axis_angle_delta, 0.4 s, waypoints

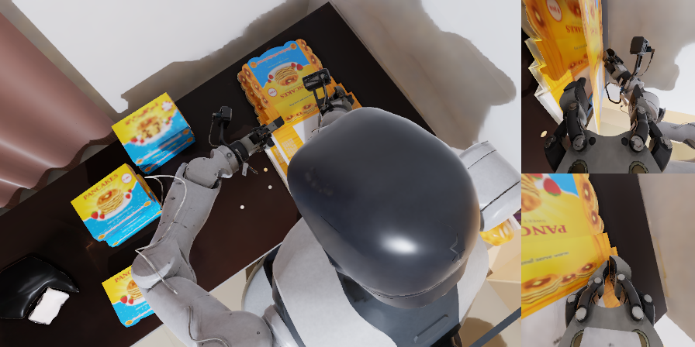R 367 -300 33, 50 -50 -71, -29 -87 40, 0. L 374 -94 105, 4 -97 -25, -1 -26 97, 72. Camera 110 139 1423, 14 -10 -99, -57 -82 0

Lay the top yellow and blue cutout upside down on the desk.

right position: -0.2 0.6 2.1; rotation: 0.66 0.60 0.45 0.3
left position: -0.6 -0.4 -2.0; rotation: 0.22 0.21 -0.95 5.1; gripper: 0.0
